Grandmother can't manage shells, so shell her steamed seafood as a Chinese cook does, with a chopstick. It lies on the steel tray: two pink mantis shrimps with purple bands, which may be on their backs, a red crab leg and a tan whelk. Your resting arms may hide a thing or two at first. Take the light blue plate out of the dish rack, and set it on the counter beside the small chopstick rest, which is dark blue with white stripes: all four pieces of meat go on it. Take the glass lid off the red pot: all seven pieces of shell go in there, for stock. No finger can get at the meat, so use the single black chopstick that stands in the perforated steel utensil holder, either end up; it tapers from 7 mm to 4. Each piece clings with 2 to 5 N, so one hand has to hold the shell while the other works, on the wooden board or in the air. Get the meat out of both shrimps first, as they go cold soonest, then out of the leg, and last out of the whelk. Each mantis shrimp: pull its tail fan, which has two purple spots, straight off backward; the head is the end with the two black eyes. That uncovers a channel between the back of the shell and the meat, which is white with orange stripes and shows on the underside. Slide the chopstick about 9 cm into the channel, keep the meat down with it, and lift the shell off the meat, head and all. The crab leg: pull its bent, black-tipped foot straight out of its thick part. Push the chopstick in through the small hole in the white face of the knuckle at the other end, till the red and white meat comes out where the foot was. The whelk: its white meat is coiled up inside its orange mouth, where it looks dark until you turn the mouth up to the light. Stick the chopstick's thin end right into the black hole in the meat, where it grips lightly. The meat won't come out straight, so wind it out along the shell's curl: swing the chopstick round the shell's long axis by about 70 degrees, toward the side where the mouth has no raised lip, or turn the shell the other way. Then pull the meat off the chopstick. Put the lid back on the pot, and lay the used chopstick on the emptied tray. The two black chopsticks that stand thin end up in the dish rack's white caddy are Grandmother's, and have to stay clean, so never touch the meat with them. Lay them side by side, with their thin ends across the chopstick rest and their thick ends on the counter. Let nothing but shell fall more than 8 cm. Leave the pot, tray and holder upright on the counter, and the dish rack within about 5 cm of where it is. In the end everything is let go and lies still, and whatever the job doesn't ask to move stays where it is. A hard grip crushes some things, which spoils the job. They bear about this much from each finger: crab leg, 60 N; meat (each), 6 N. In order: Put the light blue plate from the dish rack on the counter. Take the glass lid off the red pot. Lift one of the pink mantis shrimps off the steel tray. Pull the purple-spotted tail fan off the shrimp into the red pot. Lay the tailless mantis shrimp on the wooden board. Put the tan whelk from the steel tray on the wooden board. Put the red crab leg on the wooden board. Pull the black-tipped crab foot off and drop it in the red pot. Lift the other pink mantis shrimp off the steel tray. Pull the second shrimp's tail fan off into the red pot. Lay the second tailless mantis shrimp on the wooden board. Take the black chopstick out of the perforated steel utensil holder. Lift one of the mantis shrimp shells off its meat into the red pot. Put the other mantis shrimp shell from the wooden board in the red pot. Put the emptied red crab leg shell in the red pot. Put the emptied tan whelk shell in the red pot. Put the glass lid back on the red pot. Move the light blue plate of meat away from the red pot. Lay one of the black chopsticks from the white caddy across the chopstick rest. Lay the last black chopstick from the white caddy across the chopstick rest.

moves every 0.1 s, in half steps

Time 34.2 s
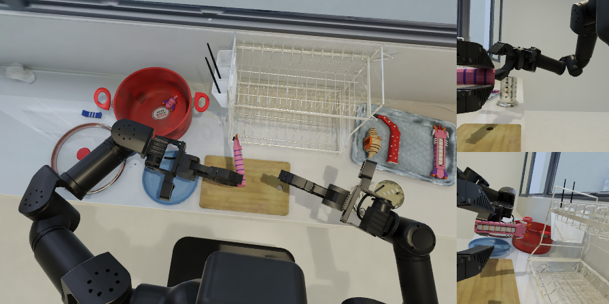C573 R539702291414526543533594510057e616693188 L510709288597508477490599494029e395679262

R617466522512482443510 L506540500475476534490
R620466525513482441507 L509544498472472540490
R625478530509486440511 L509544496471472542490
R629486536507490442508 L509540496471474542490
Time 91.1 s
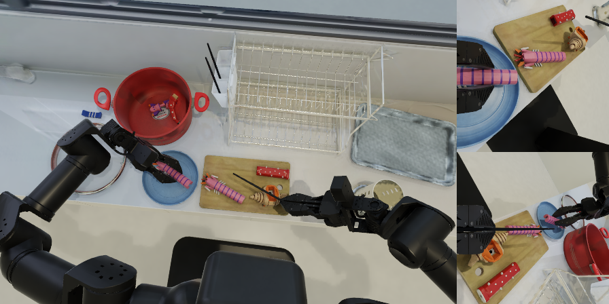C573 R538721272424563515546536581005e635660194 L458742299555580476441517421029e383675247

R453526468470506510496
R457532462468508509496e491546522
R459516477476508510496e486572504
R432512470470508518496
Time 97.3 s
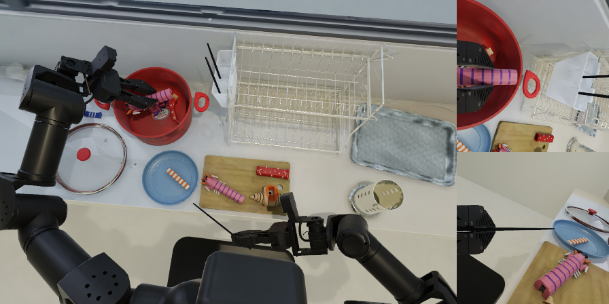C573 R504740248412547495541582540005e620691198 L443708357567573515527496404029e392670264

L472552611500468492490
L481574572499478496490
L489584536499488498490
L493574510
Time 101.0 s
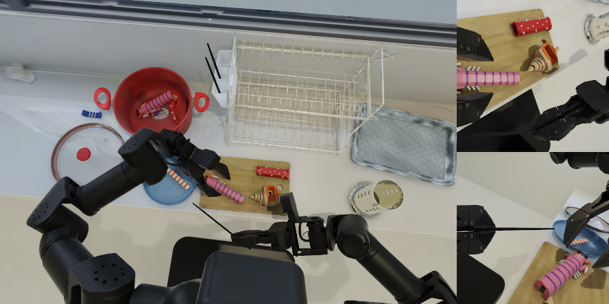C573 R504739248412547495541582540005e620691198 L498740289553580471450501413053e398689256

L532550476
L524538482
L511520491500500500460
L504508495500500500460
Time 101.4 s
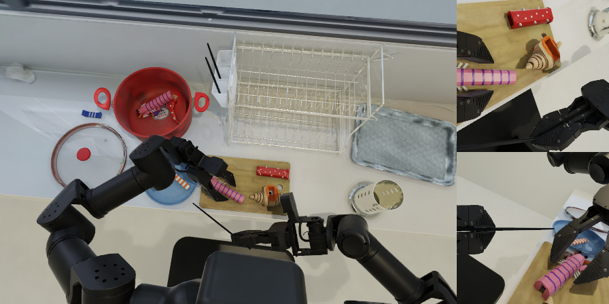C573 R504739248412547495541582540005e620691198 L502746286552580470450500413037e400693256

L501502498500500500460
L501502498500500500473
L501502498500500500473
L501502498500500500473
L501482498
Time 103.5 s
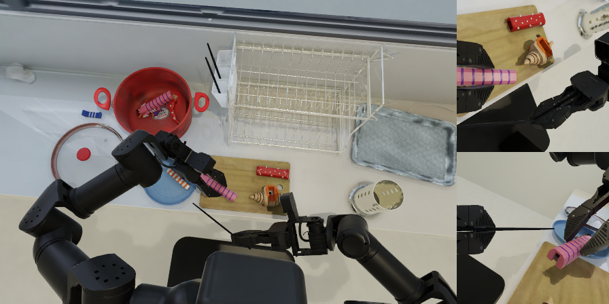C573 R504739248412547495541582540005e620691198 L493735287554578469447504415028e393686253

R504492501 L392498520505506491490
R508484500 L377498520505506489490
R504480509 L369500522507506490490
R497480518 L371500521507506490490
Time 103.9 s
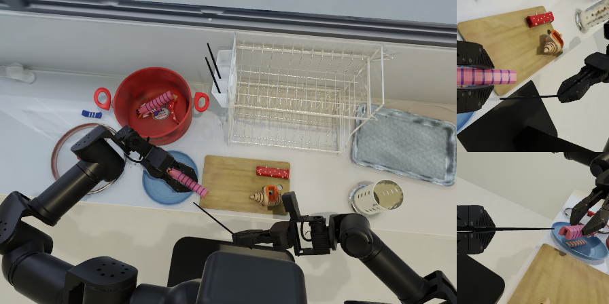C573 R504736249412547495541582540005e621690199 L469734290559575470442513419028e383676246

R484490525 L389514517505506491490
R476504524 L404528516504504493490
R476508518 L446540507
R479508515 L476544505e513532498
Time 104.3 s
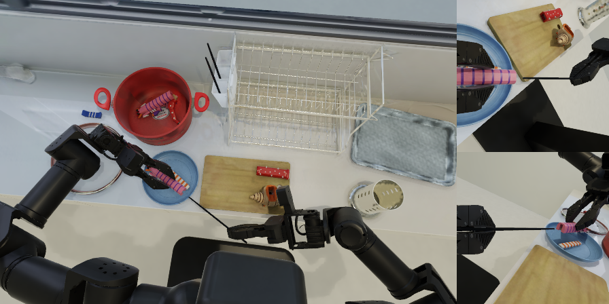C573 R500736253412547495541582540005e617694203 L453739293561573470441517421029e381674243

R489506509 L498528499e511528499
R497504503 L501510498
hold
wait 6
R491498504
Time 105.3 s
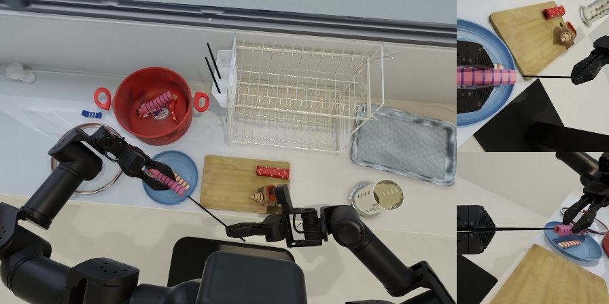C573 R499737254412547495541582540005e616695204 L453741293562573470441517421029e382677243

R483498508
R480498511
R483500509500502500496
R485500510
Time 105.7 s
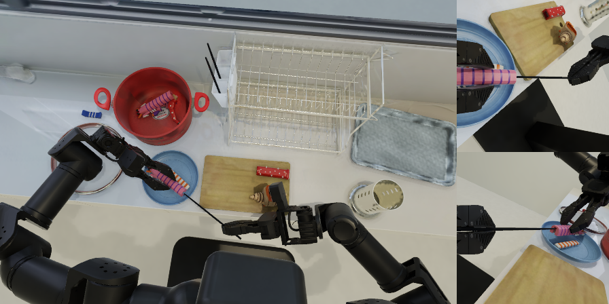C573 R496737256412547496542582540005e613698206 L453741293562573470441517421029e382677243

R485498510
R481500515
R478500519
R473500521
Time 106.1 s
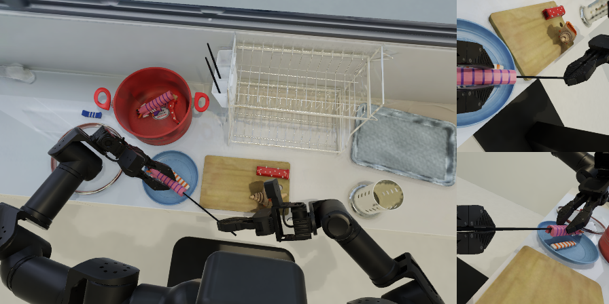C573 R492738259412547496542582540005e610701209 L453741293562573470441517421029e382677243

R470500523
R469502522
R469502522
R470502525
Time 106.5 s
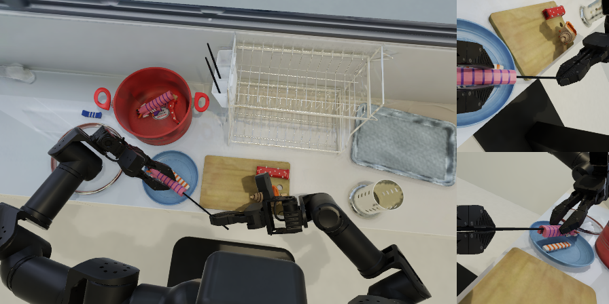C573 R486738263412547496542582540005e604704214 L453741293562573470441517421029e382677243

R470502525
R470502525
R470502525
R472500523
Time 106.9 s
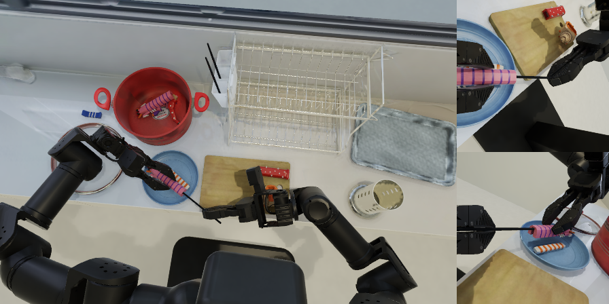C573 R480739268412547496542582540005e598706219 L453741293562573470441517421029e382677243

R473500521
R484500512 L498490499
R494498505 L496480499
L496474499
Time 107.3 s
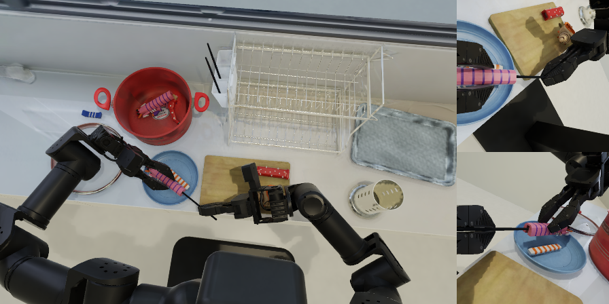C573 R478739270412547496542582540005e596707222 L452739293562573470441518421029e381675242

L497472497
L495472496
L495474496
L499486498
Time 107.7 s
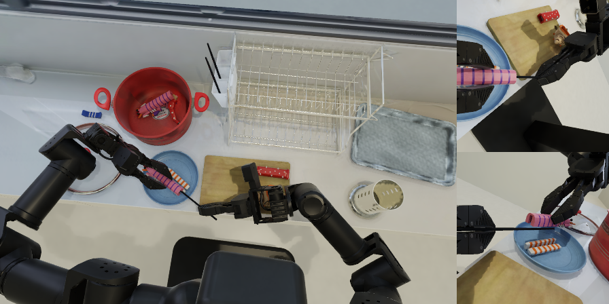C573 R478739270412547496542582540005e596707222 L451734292562573470441518421029e379672242

L501496498
hold
hold
hold
R514498489 L499482502
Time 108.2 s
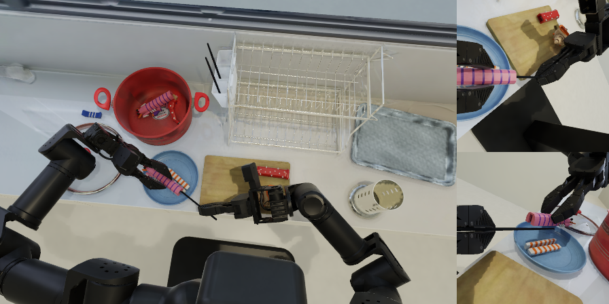C573 R478739270412547496542582540005e597707221 L452733292562573470441517421029e379671242

R525494480 L499464504
R546490463 L495440532501488504490
R560486451 L491428554500478508490
R582490441497500497496 L486422583500468513490
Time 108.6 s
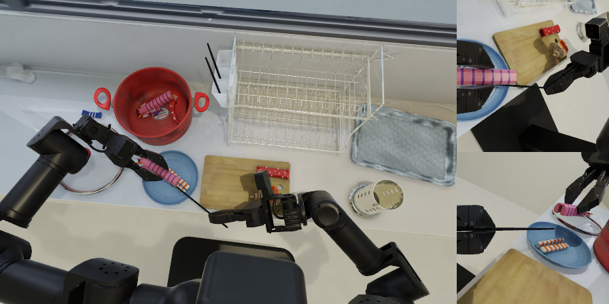C573 R488737262412547495542582540005e606702214 L450722299561575475450513415029e378666243

R592490433495500496496 L483424601499460516490
R599492433495500494496 L481426613502456515490
R601494432495500494496 L485430616504456514490
R589494439495500494496e565418434 L487448623507456510490
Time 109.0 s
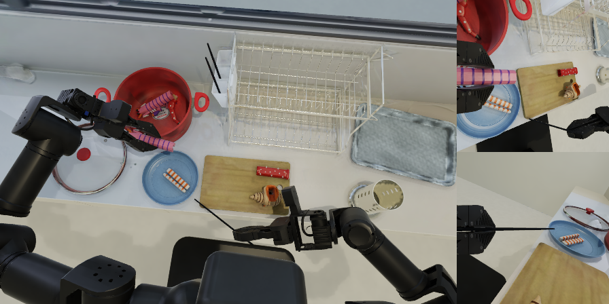C573 R507734250413550494544582537005e622688201 L446709322557582494478509403029e380665248

R578498446496500493496e554418445 L487462630510456509490
R556498458497500495496 L488490632510458507490
R544500469 L492506633515460504490
R520500481 L492534621516464503490
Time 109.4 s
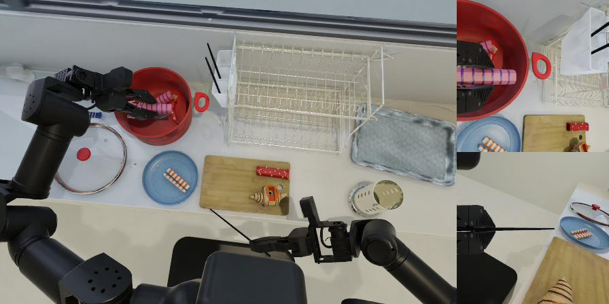C573 R518734243415552493546581536005e630675194 L443708349551584519507518402029e387670257

R507502492 L493554610514466502490
L494578571508478502490
L498590537502490501490
L497578512
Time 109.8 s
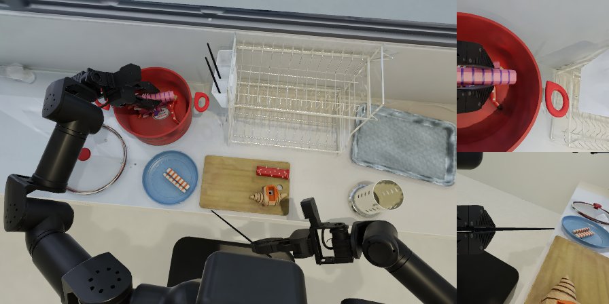C573 R519734242415552493547581536005e630674194 L442723362547583530520523405029e393676261

L500562500
L500528500500500500520
L500512500500500500520
L499502502502500501517
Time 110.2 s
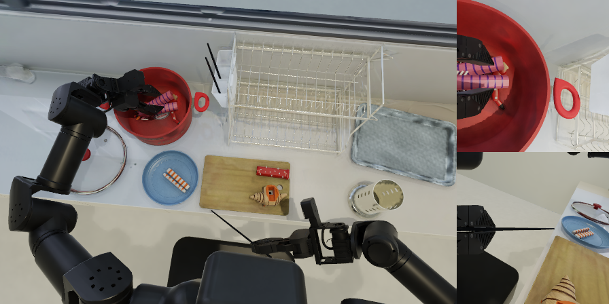C573 R519734242415552493547581536005e630674194 L442728362547583530520523405042e393678261

L499502502502500501508
L498482499
L494462498
L496428493
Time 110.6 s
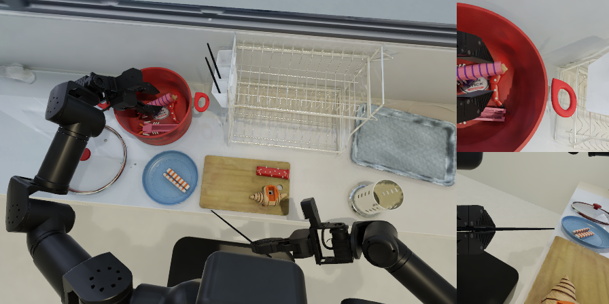C573 R518734242415552493547581536005e630674194 L442724361546583530520523405046e392677260

L500408485
L534422456501506496500
L566448425500510494500
L586486406498512493505
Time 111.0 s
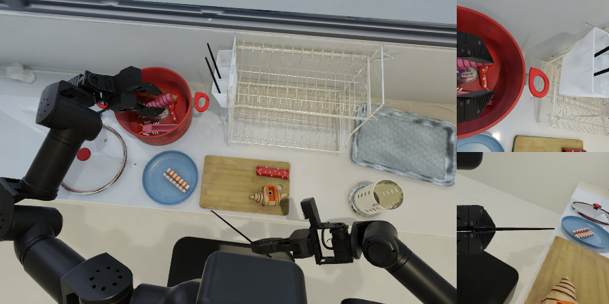C573 R518734242415552493547581536005e630674194 L450711350551582528517522404047e388673256

L591504404500514494505
L595516405498514493506e494524471
L596516407496514493500e502530478
L603520413496514493505
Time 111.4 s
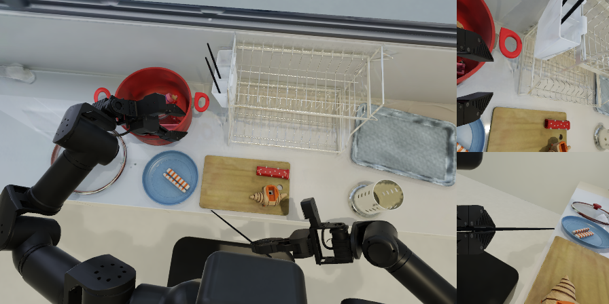C573 R518734242415552493547581536005e630674194 L469713332557579521509520402053e387677252

L605524418495514494500
L612532424491516495500
L614536429491518495500
L616538440490518497500
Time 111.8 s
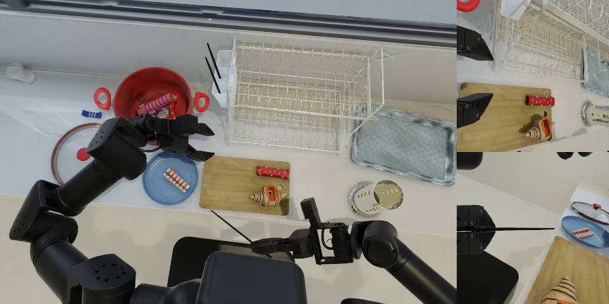C573 R518734242415552493547581536005e630674194 L491719318561578511499514401055e394685255

L617542449488518499500
L619546456487518500500
L618550461487516500500
L606546464487516500500
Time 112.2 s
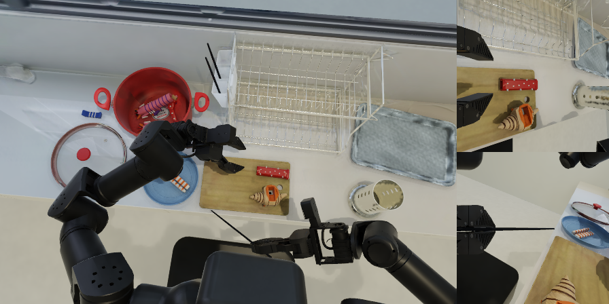C573 R518734242415552493547581536005e630674194 L515728309562578497488506401055e409692264

L593542469489514503500
L566530480493510502500
L549522483494508500500
L523514494
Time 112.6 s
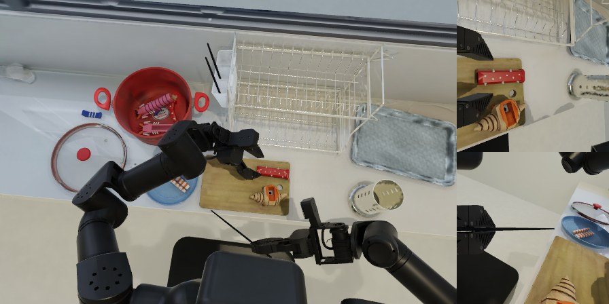C573 R518734242415552493547581536005e630674194 L527733305561578488481500402055e420695268

L509506498
hold
hold
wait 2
L513514498500496500500
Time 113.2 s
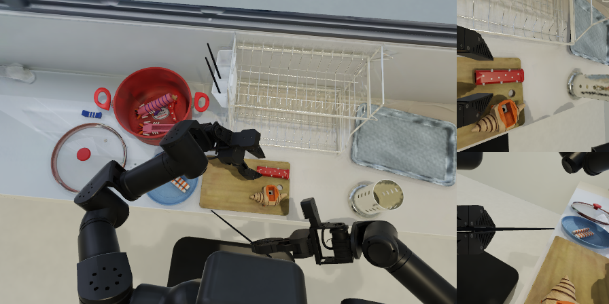C573 R518734242415552493547581536005e630674194 L528734305561578489481500402055e421696268

L524526495500494500500
L539546488499494502495
L545558488499492502495
L539552487
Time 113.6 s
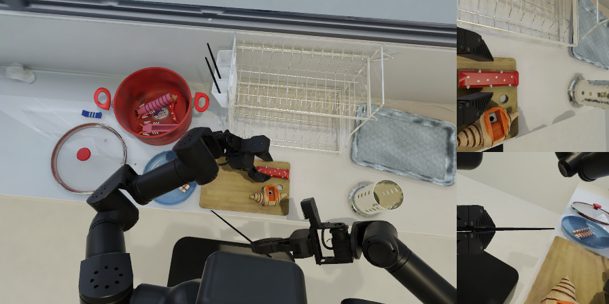C573 R518734242415552493547581536005e630674194 L536742304562578492486501401052e427699267

L528542489
L513522498500500500460
L505510497498500499460
L500504500500500500460
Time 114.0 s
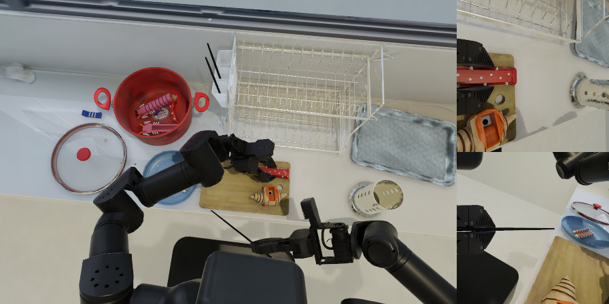C573 R518734242415552493547581536005e630674194 L539746303562578491486500401032e429701266

L498504499500498500470
L498504499500498500470
L498504499500500500470
L498482499
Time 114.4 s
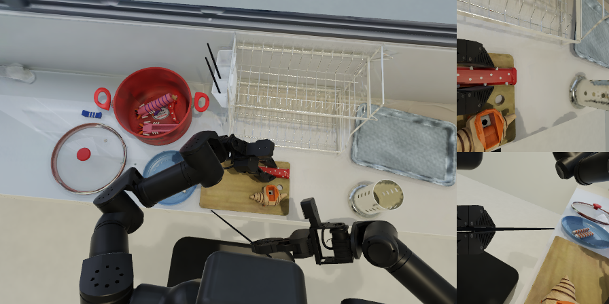C573 R518734242415552493547581536005e630674194 L539746303562578492486500401032e429701266

L498462499
L501446502
L503442505
L503462503
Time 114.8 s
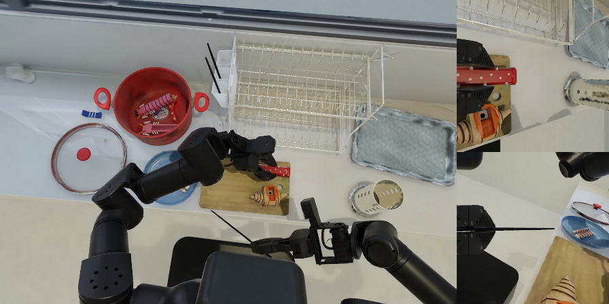C573 R518734242415552493547581536005e630674194 L538738303561579491486500401032e429699268

L503482503
L502494501
L502494501
L502494501
L502494501
L502494501
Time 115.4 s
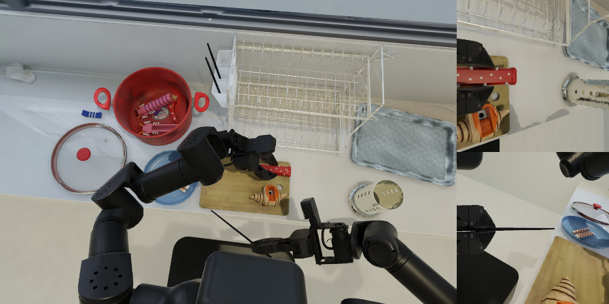C573 R518734242415552493547581536005e630674194 L539737303562578492486500401032e429699269

hold
hold
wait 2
L482496499
L463490498501498496490
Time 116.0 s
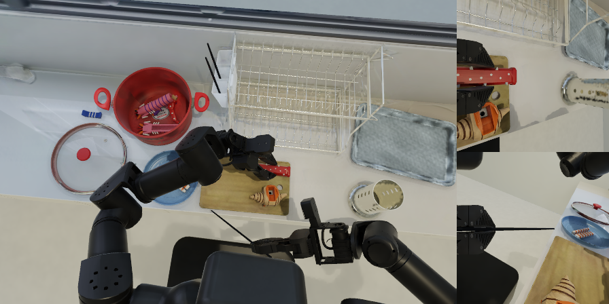C573 R518734242415552493547581536005e630674194 L537735303562578492486501401032e426698268

L430484496504498493490
L410480493507500492490
L386474492509498490490
L376470489510498488490
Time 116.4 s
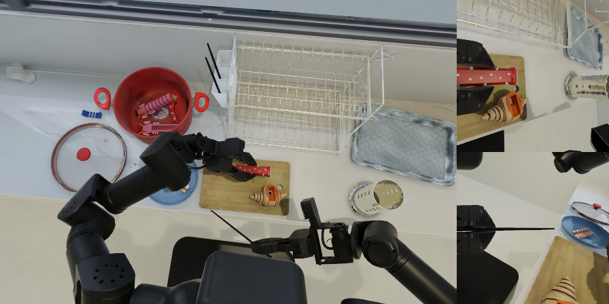C573 R518734242415552493547581536005e630674194 L517730301567574496487506401032e408696258

L368474486507500490490
L370478483505504491490
R501498502498498499496 L370494466500514494490
R502496507498494499496 L372508454497522495490
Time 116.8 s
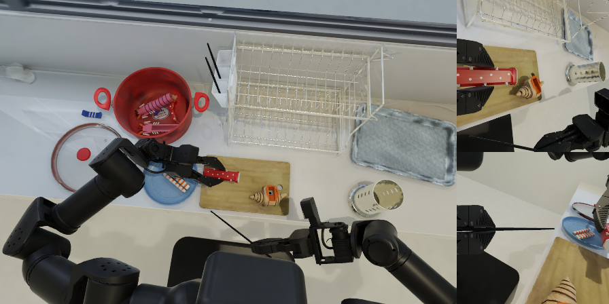C573 R518734242415552491546581536005e630675195 L492726295572569491479510403032e387686243

R504496516501490498496 L376528441490530499490
R503494520502490499496 L382538432485538502490
R502492521502488501496 L403550438487536502490
R503492520500488500496 L420556452489528503490
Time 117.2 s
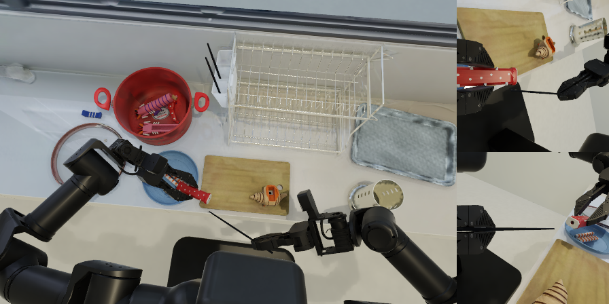C573 R519733244416552485543581540005e628680200 L471732282567567468454503411032e380679237

R503490520500490500496 L453558469491516502490
R502494515500492500496 L481554488496506501490
R502498509 L495532494
R501498504 L499512498
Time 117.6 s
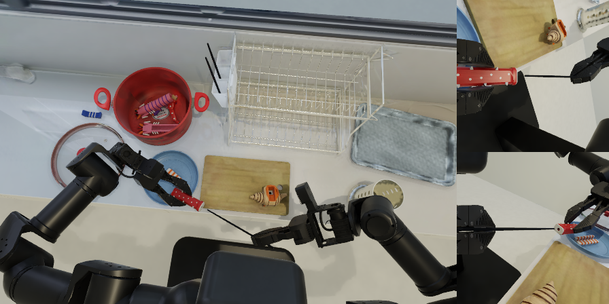C573 R519732247417552481541581542005e626682205 L467740280565566463450500413032e382682236

hold
hold
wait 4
R493504504
R485508508502498501496
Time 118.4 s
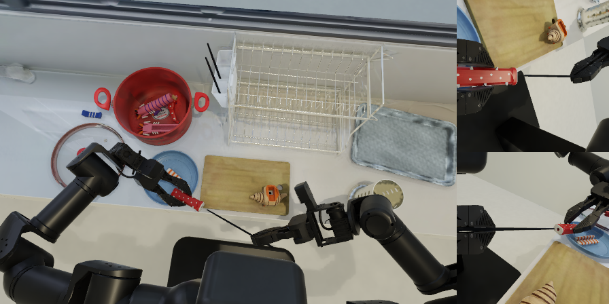C573 R518732247417552480541581542005e625683206 L467741280565566462450500413032e382682236

R483510509
R484508512
R486508513500498500496
R485504510
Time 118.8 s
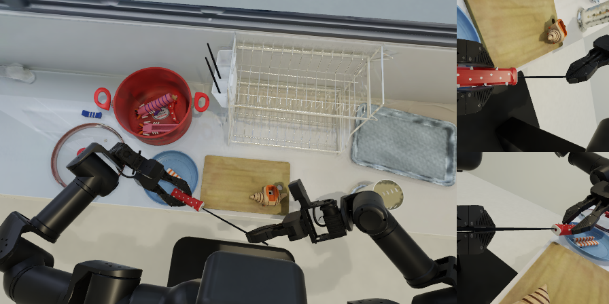C573 R515733249417551479540581542005e622687209 L467741280565566462450500413032e382682236

R486504511
R486504511e495502517
R482504511e494504521
R477504514
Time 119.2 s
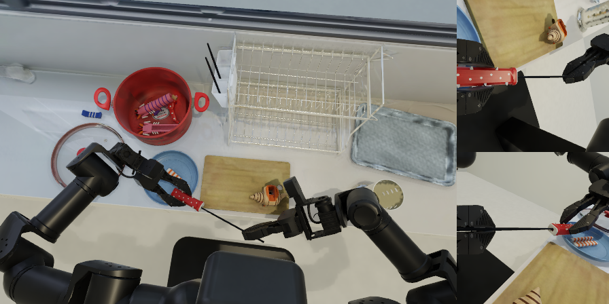C573 R512734251417552479540581542005e620689212 L467741280565566463450500413032e382682236

R472504517
R470506518
R470506518
R470504516
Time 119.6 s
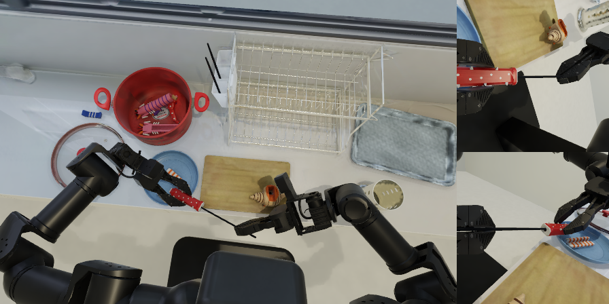C573 R506735254417552479540581542005e616693217 L467741280565567463450500413032e382682236

R472504517
R470504516
R470504518
R470504518
